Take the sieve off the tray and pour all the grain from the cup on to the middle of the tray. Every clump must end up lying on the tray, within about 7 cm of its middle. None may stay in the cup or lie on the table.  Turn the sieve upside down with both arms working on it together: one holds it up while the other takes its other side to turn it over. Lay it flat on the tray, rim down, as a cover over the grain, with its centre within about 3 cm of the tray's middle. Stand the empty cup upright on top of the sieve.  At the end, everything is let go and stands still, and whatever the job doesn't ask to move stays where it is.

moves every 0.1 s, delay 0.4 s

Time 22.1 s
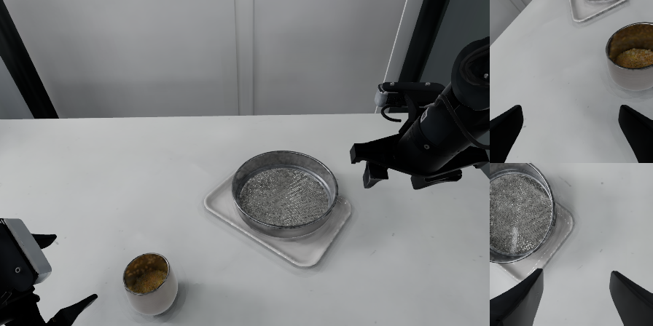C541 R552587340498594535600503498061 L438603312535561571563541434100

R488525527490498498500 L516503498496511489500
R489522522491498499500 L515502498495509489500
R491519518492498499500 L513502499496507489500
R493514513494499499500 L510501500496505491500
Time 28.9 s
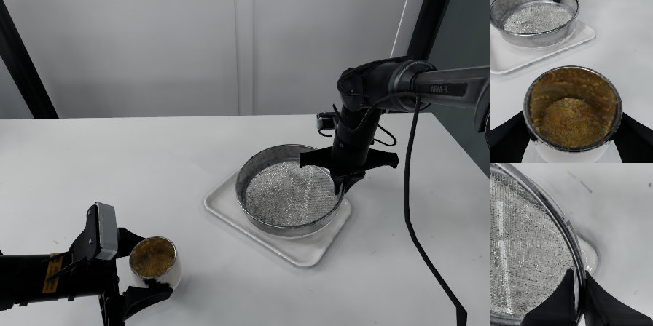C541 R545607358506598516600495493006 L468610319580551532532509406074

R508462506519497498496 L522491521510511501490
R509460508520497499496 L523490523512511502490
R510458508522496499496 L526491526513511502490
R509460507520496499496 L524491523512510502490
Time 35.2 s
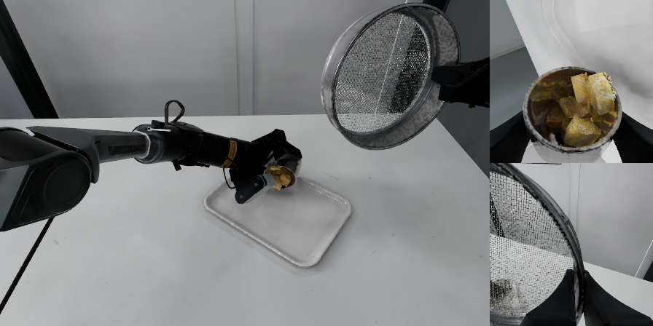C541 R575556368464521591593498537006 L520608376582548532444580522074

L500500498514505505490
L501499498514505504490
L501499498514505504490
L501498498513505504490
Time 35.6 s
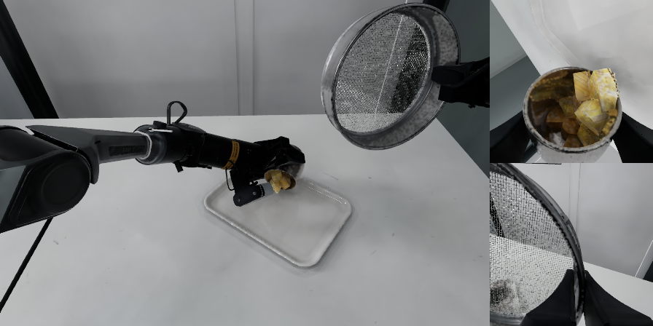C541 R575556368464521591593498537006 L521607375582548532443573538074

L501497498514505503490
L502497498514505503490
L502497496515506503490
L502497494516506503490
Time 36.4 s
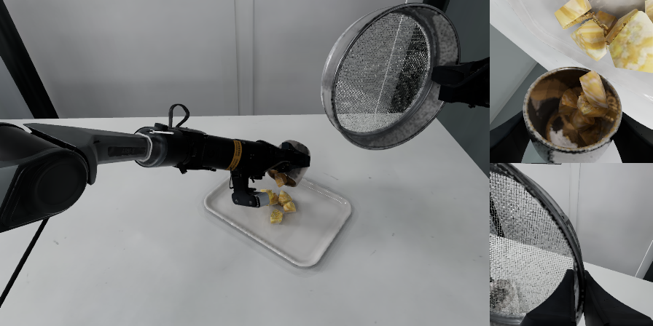C541 R575556368464521591593498537006 L523603374585541535447554565074

L501487493508504502490
L500486495504502502490
L499491496
L499495496
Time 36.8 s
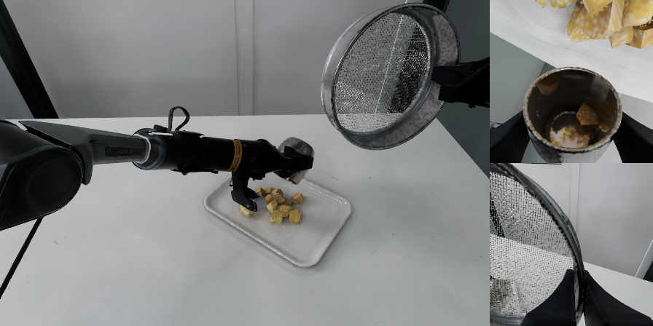C541 R575556368464521591593498537006 L524599372586535536451540578074

L499501497
L499505497
L498507498
L498506498
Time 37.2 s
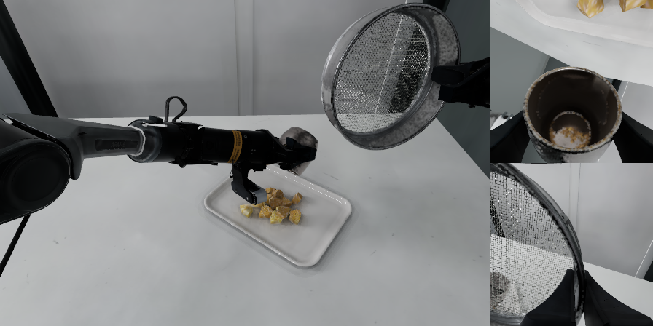C541 R575556368464521591593498537006 L525593372587533536453537580074

L498506498
L498506498
L498506499
L499506499
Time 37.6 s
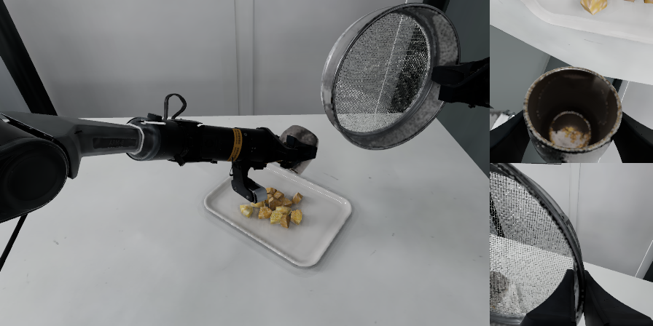C541 R575556368464521591593498537006 L525592371587534536453537580074

L499504500
L499503500
hold
hold
hold
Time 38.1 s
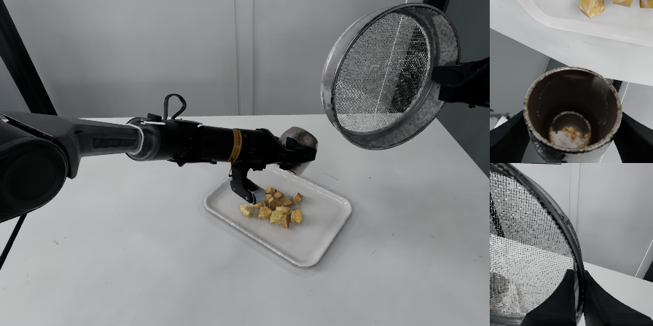C541 R575556368464521591593498537006 L524593371587535535453537580074

hold
L500500500479492491490
L500500500459485482490
L500500500443479476490
L500500500437477473490
L501500500435476472490
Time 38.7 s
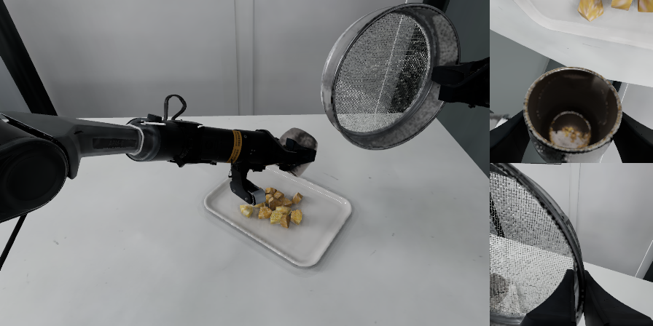C541 R575556368464521591593498537006 L524594371587535535452541578074

L501500499434476472490
L502500499434476471490
L501500499434476471490
L501500499434476471490
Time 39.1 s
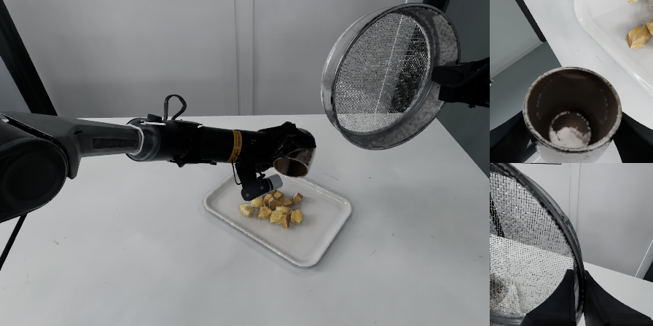C541 R575556368464521591593498537006 L524595370586537536454586521074

L501501499433476471490
L498501498452483478490
L495501497472489486490
L486501496484491491490
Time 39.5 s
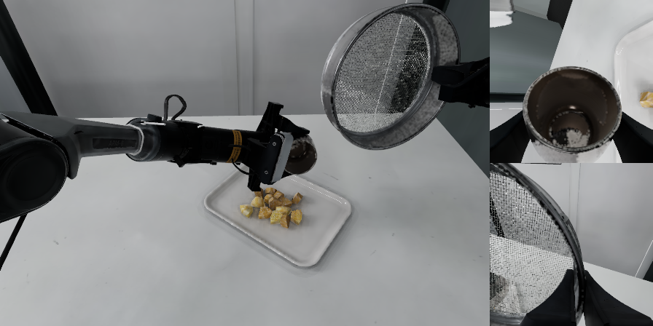C541 R575556368464521591593498537006 L524595369585538536485583447074

L478498496487490492490
L469495496486487490490
L464494496486485489490
L461495496486483489490
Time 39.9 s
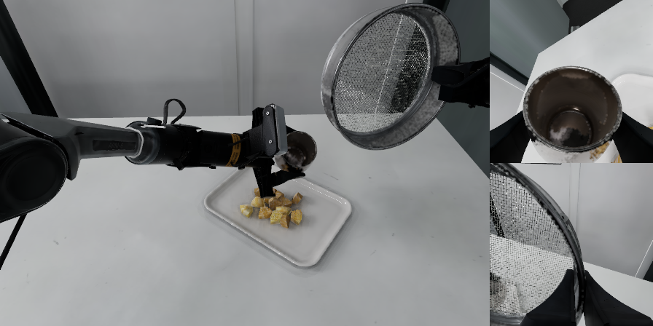C541 R575556368464521591593498537006 L523598367585540535508555417074

L461496496487482489490
L461498495488482489490
L460499495488481489490
L459500495489481489490
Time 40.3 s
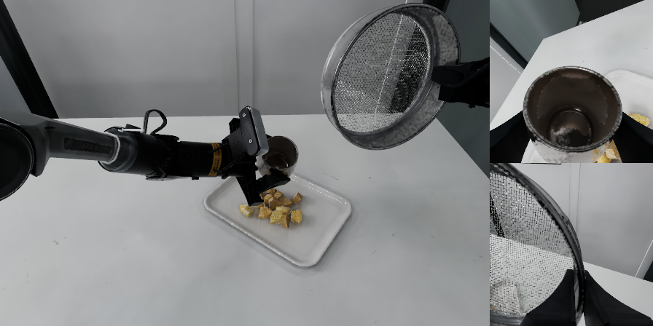C541 R575556368464521591593498537006 L512598364581540542526539412074

L459500496490480489490
L459501496491479490490
L458502496492479491490
L457504496493478492490
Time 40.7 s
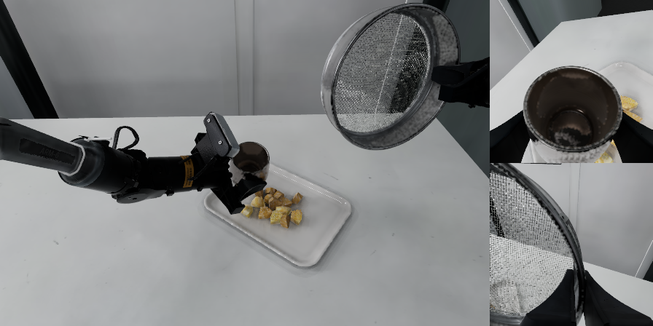C541 R575556368464521591593498537006 L499600360574542553547523415074

L457505496493478492490
L470501499496485494490
L470502499497485494490
L466504498497483495490
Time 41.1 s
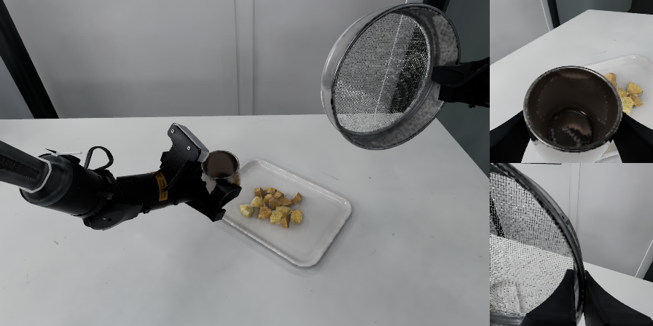C541 R575556368464521591593498537006 L486603357563544564567510427074

L472503499498486496490
L471504499498485497490
L472504499498485497490
L474505499499486497490
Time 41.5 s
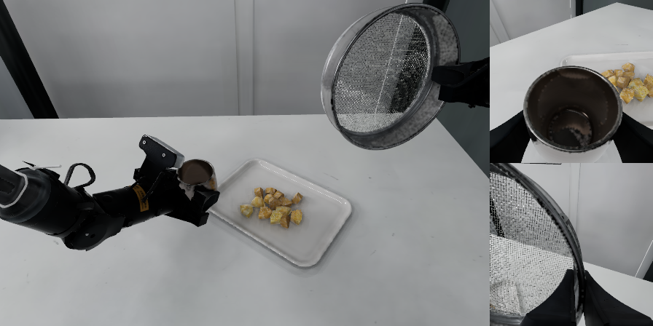C541 R575556368464521591593498537006 L476605355552547571580502440074

L478506500499489497490
L483506501500491498490
L486507501501493498490
L488507501501494499490
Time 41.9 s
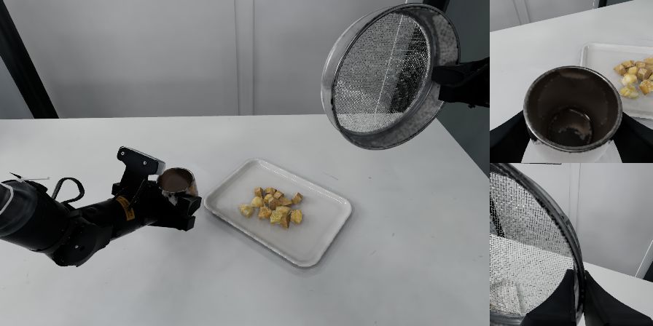C541 R575556368464521591593498537006 L467609353541551576588498453074

L492508502501496499490
L494508502501497499490
L496509502
L496508502
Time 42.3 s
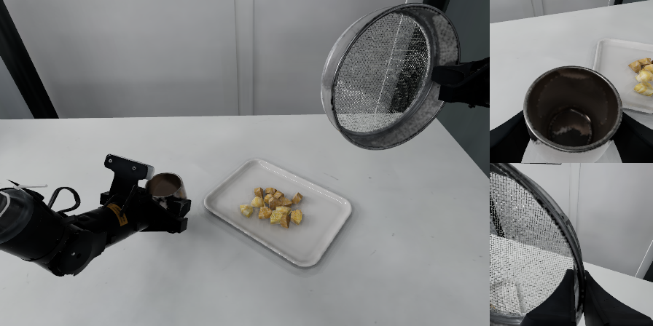C541 R575556368464521591593498537006 L463611353536551578592497460074

L497507502
L497506502
L497504502501499499527
L497502502501499499527
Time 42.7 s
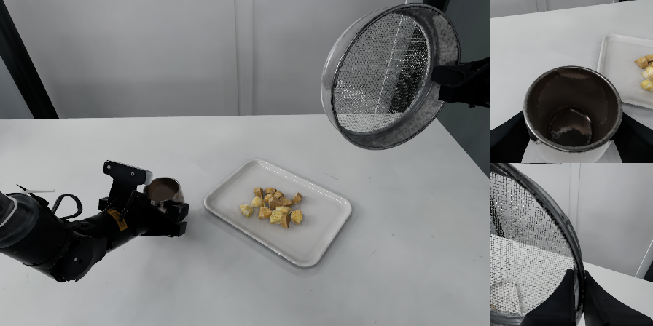C541 R575556368464521591593498537006 L463613353535551578592497461074

L497501502501499499519
L497502502
L497503501
L497503501
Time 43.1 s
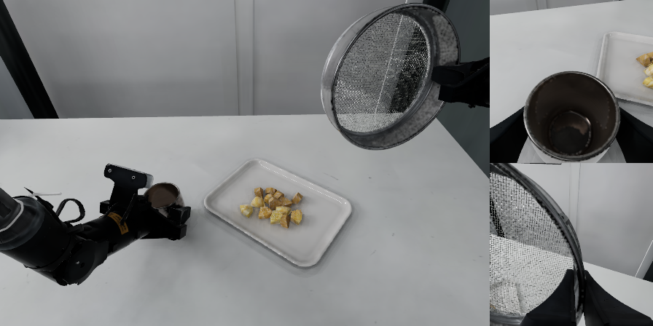C541 R575556368464521591593498537006 L463614353535551579592496461097

L498503500
L499502500
hold
hold
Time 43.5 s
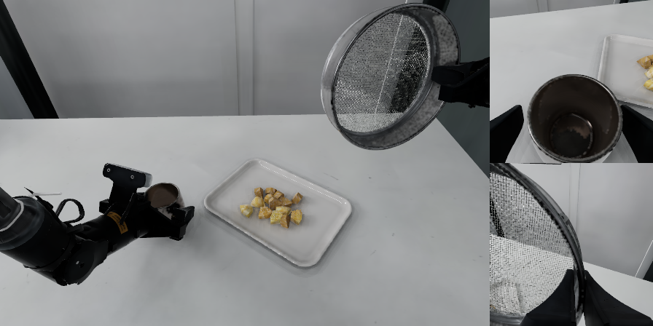C541 R575556368464521591593498537006 L462614353535550579592496462099

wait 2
R494501501499499501496 L498498496
R488503502499497501496 L497495492
R474506504498493503496 L494488484
R462509506496489503496 L492480478
R466510505496490503496 L493482482
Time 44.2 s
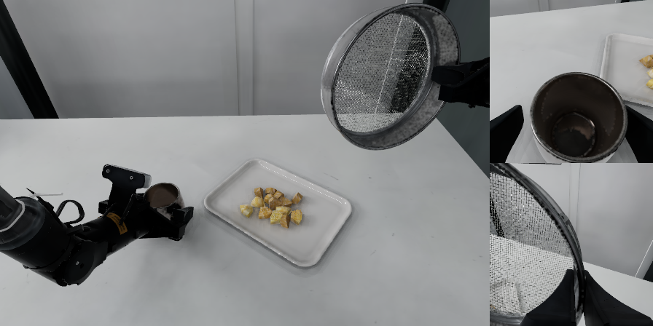C541 R575556368464521591593498537006 L462615353534550579593496462099

R464512505495489503496 L495481483502501497500
R461515505495488503496 L496479483502501495500
R456516506494486503496 L497475481502502494500
R467514504495490502496 L499480487502502496500
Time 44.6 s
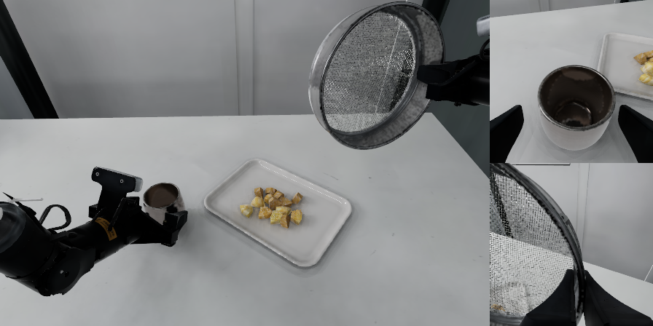C541 R566556370456521588590501544006 L459611347534550579593496462099

R466513503495490502496 L502479490503503493500
R462513504495488502496 L504476491503504491500
R457515505495487502496 L506471489503506488500
R466513503496490502496 L506477492503505491500
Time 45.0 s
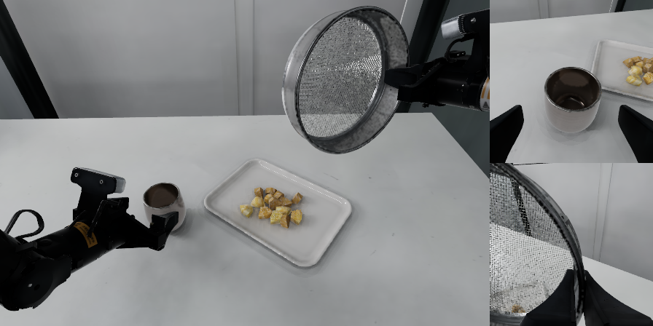C541 R554559372445523581583506555006 L458604342538547580592492461099

R466513502496490501496 L507476492503505491500
R462513502496488501496 L507473492503506490500
R457514503495487501496 L507468491504507487500
R466513501496490501496 L506476493503506491500
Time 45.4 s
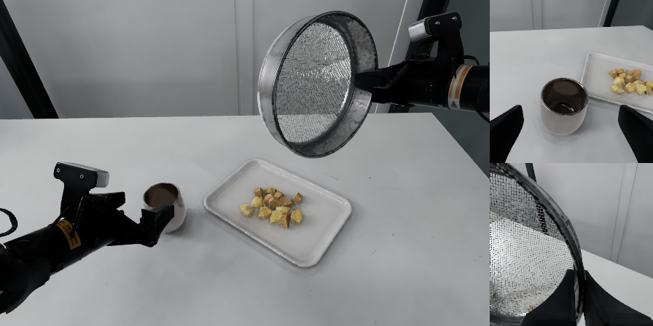C541 R543561373436523573576510564006 L459597339546541579588484456099

R465513500496490501496 L507475492503507491500
R461512500496489501496 L507471491503508491500
R457513502496487501496 L508465490503509489500
R467512500496490500496 L508474492503508492500
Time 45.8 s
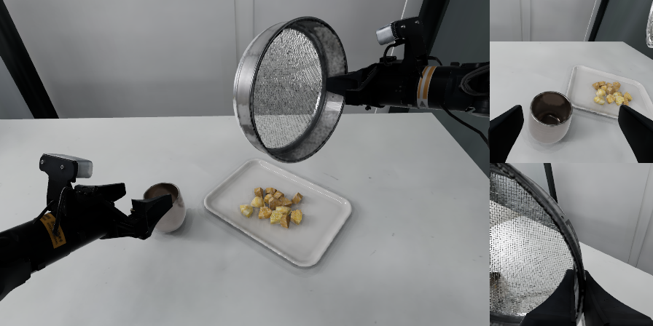C541 R531563374427524564568514572006 L461589337555532577583475450099

R466512499497490500496 L508472493503509493500
R462512499497489500496 L508466494504510493500
R459512500497489500496 L508461493505511493500
R467511499497491500496 L507469494504509495500
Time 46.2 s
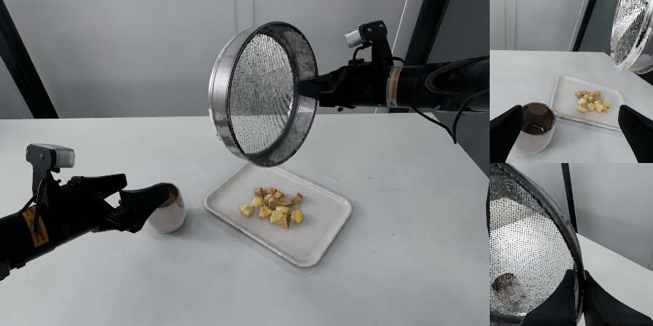C541 R520565375420524555559517579006 L463581334564525572576468444099

R471511498498492499496 L506473494504508496500
R474510498499492499496 L505476495503507497500
R477509499499493499496 L505476496503507498500
R480509498498494499496 L504478497503506498500
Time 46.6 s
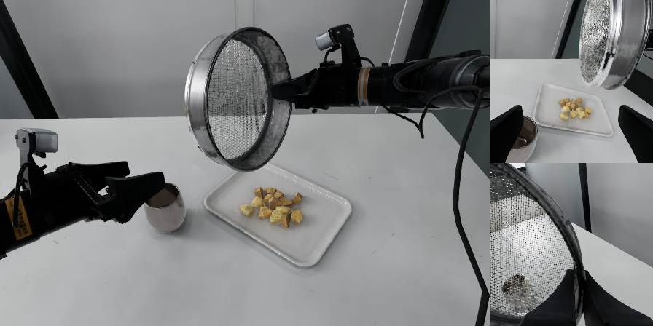C541 R509567376415524546551518584006 L464572331573518566567464435099

R483509498498495499496 L503481498503505499500
R485508498498496499496 L503484498503504499500
R490508498499497499496 L502488499503502500500
R491508498 L502488500503502500500
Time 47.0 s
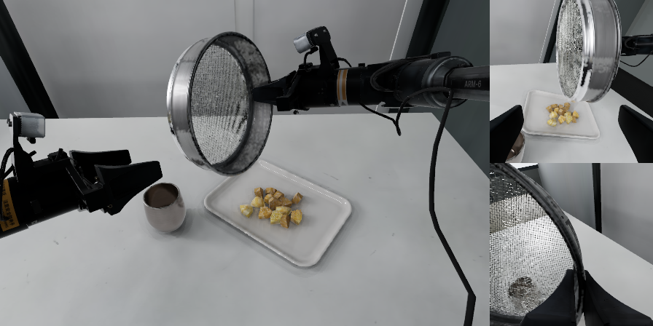C541 R502568376412523540545518588006 L466567330578515560561463430099

R490508498499497499496 L501487500503502500500
R488508499499497499496 L501486500503503500500
R487508499499497499496 L502486499503503500500
R490507498499497499496 L501488500503502500500
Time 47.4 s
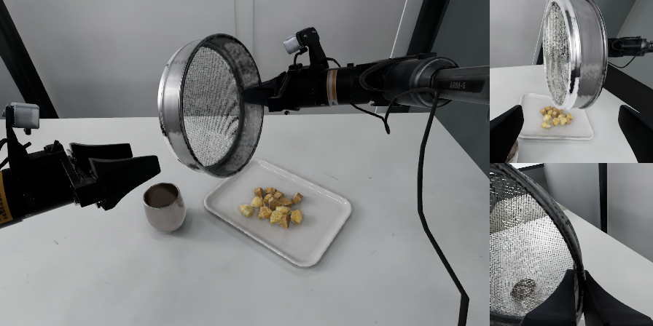C541 R499568376410523538542519589006 L466564329580514558558463428099

R494507498 L501491500
R496507498 L500492501
R496507498 L500493502
R497507498 L500493502
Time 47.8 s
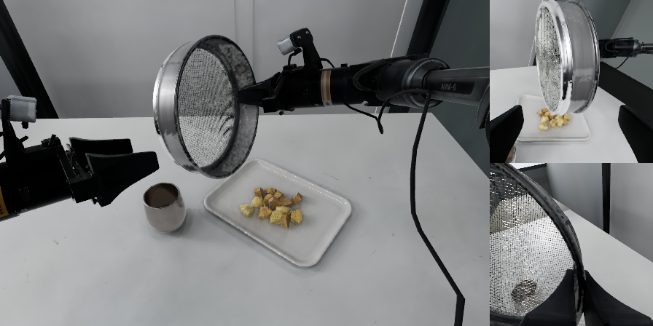C541 R497568376409523536540518590006 L467562328582514555556464425099

R497507499 L500493502
R498506499 L500494501
R498504499 L500496501
R499502499
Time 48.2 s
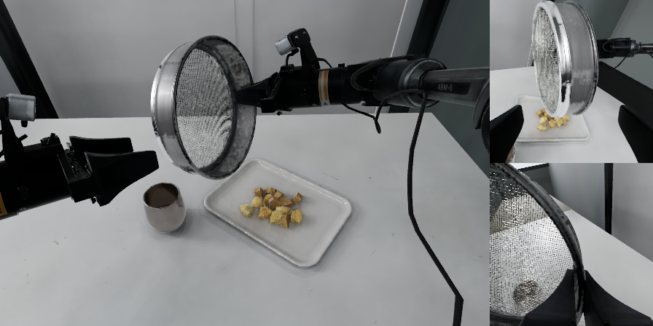C541 R496569376409523535539518590006 L467562328582513555556464425099

hold
hold
hold
L503499503
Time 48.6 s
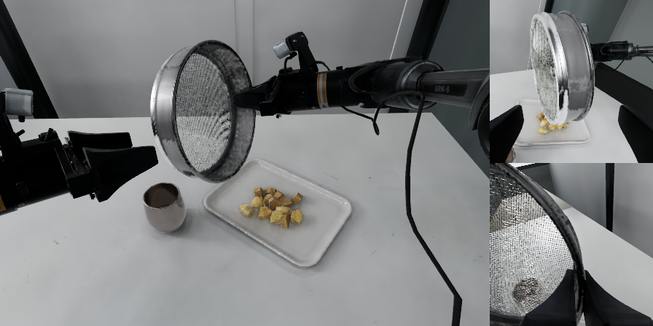C541 R496570376409524534539519590006 L467560329582512555556465424099

L506497505
L510496510500500499500
L513497512
L512499513
L510502512499498499500
L509503511
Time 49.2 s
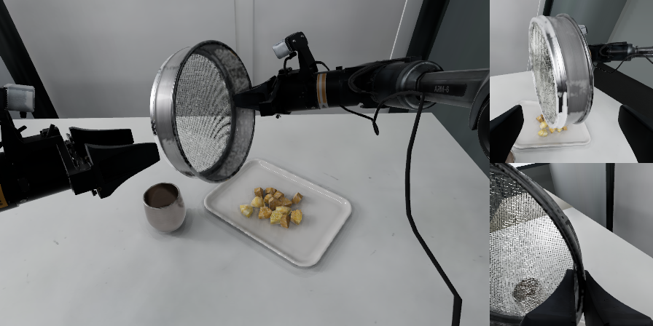C541 R496570376409524534539519590006 L468559330583512555555467423099

L508504510
L507504509
L505504508
L505504507
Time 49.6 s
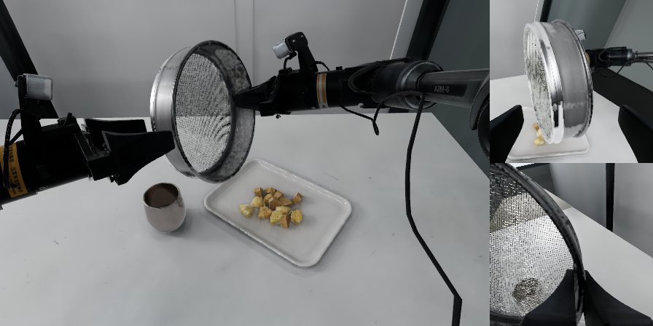C541 R496570376409524534539519590006 L472557333583510555554465424099

L505504507
L504505506500499501460
L502505505500499501460
L501505504499499501460
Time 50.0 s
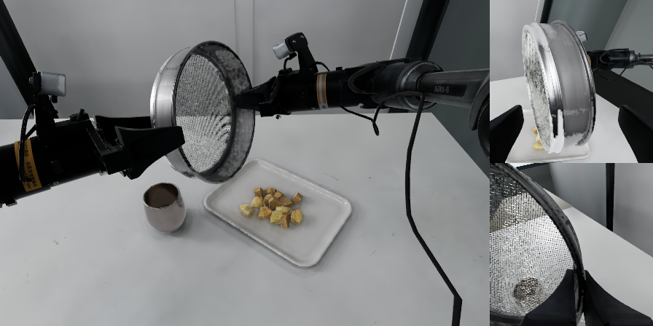C541 R496570376409524534539519590006 L475557334583510555555465424099

L500504503499499500460
L500504503499499500460
L500504503499499500460
L500504502499499500460
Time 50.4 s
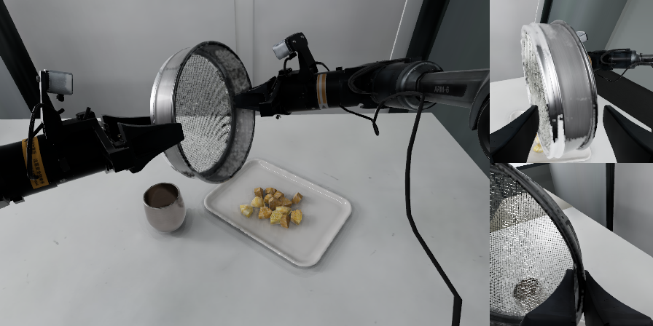C541 R496570376409524534539519590006 L475557335583510555555466424057

L500503501
L500503501
L500502501
R498499499 L500502501
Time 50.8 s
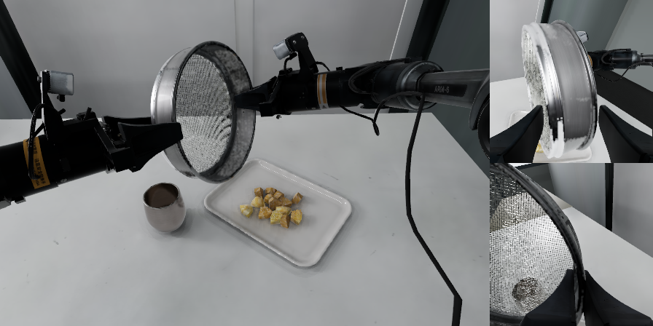C541 R496570376409524535539519590006 L476558335583510555555466424057

R498499499 L500502500
R498500499
R498499499
R498499499
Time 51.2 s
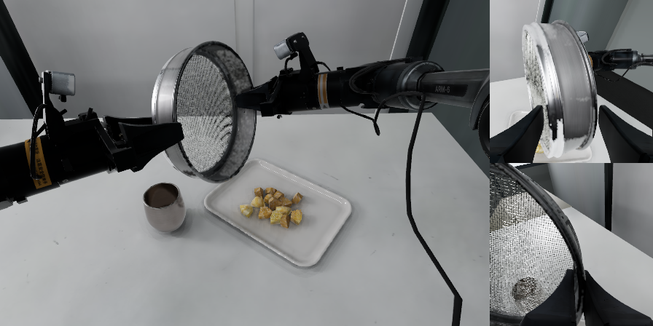C541 R496570376410524535540518590006 L476558336583510555555466424056

R498499499
R498499499
R498499499
R498499499
R498499499
R499499499 L499501500500500501514
R499499499 L499501500500500501513
R499499499 L500501500500500500511
R503499502 L501498498
R505499503 L501498499
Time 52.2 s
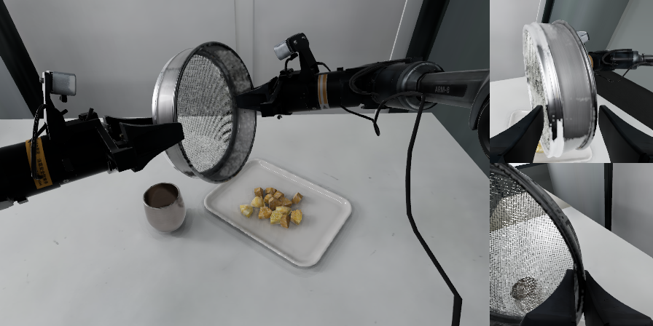C541 R496571376410525535540519590006 L476558336582510556555465424057

R505499503 L500497499
R504499502 L500497499
R503500502 L502499500
R503500502 L505500501
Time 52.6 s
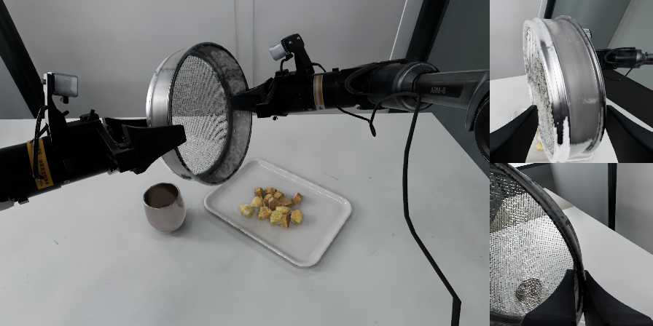C541 R494570375409524533538520590006 L476559336582512556556465425068

R503500502 L505501502
R502500502 L504500503
L503499503501500500460
L502497502501500500460
L500497502501500500460
L500497502501500500460
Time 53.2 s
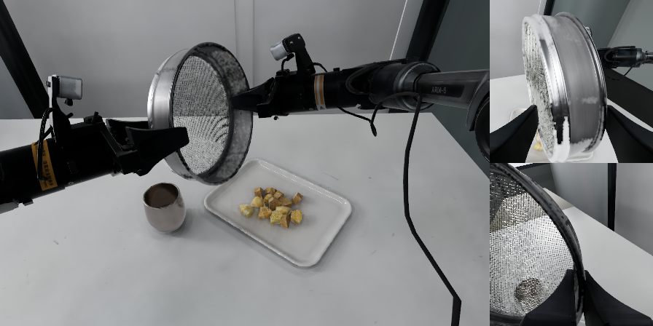C541 R495570375409524533538519590006 L477560336582512556556465425068

L500497503501500500460
L500497502
L500497502
L500497501
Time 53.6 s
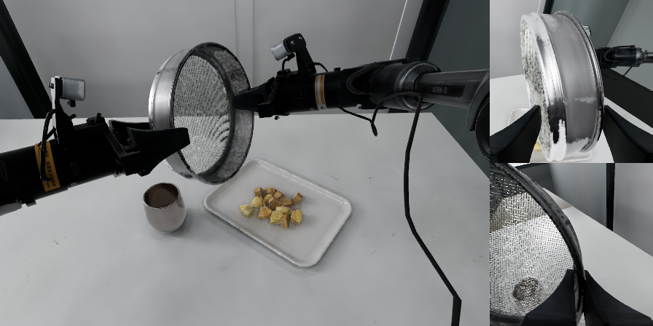C541 R495571376409525534539519590006 L477560336582512555556465425062

L500498501
R499501498 L500498501
R499501498
R499501498
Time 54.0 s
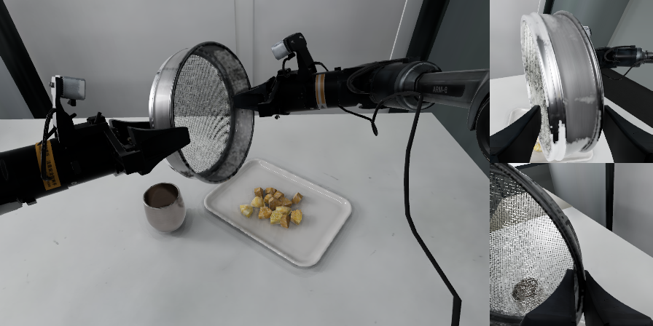C541 R495570376409524534539519590006 L477560337583511555555465424061

R499501498
R499501498
hold
R498497501501501502496 L499496502502501501490
R497494503502501503496 L497494503503501503490
R494485508506503507496 L492487508507503507490
R490479511508505510496 L488482512509504510490
R487473514511505513496 L484478514512505512490
R485472515512505513496 L482477515512506513490
R484472515512505514496 L482477516513506513490
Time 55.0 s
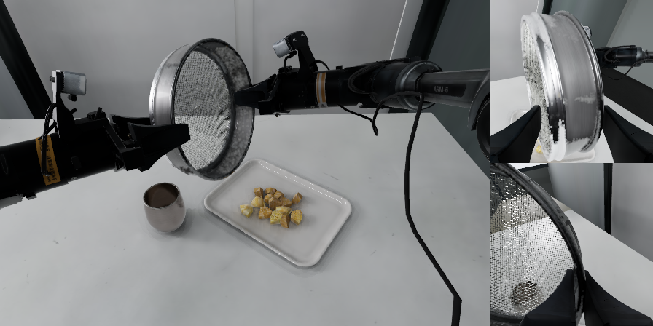C541 R495568377409521537540517590006 L477558338583512554555469423061

R485473515512505514496 L482478516512506513490
R486475514511505513496 L483478515512506513490
R485476513511505513496 L483478514511506513490
R488482510508504510496 L487484511509505510490
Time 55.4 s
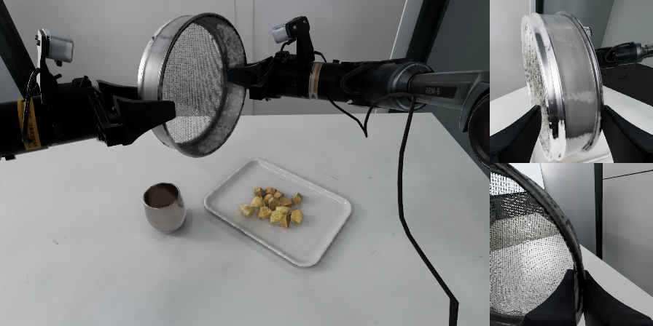C541 R492558383411501545545511589006 L471551344585517551553488416061

R490489507506502507496 L490489507506504507490
R493497504503501503536 L495495503503502503490
R494501501501500501536 L498498501
R496504501500500500525 L500500499500501500460
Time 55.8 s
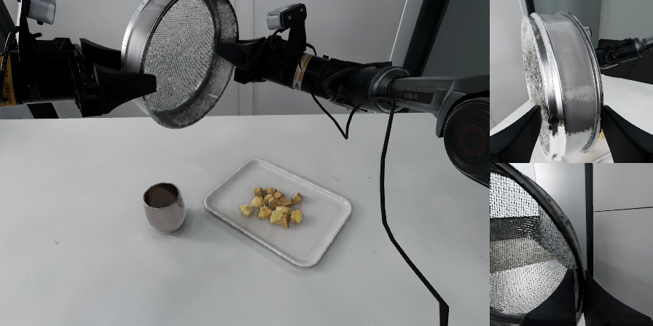C541 R488549388415482550550506587006 L466544350585522548547507412061

R497505503500500499506 L501500498500501500460
R499506504 L501499498500501499460
R499507505 L501499498
R500507504 L501499498
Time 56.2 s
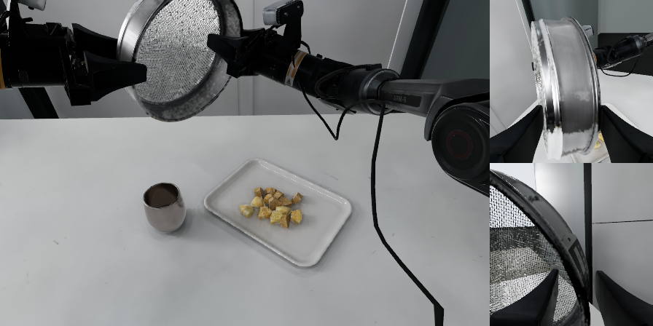C541 R487546388416478549549506587039 L464543351585524547546511412057

R504508501 L501499498502501500490
R509508498 L501499498504502502490
R521510491499502498500 L501501498508503504490
R532508483 L500501499512503506490
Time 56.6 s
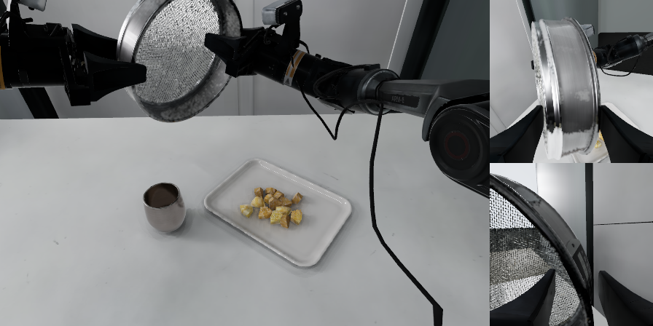C541 R486546388416477548548505587040 L464543352585524547546511412057

R528501486 L499502501510502505490
R532497485500503499500 L499506502509500505490
R535497483499504498500 L501509503510500505490
R538497480498505498500 L501511503511499505490
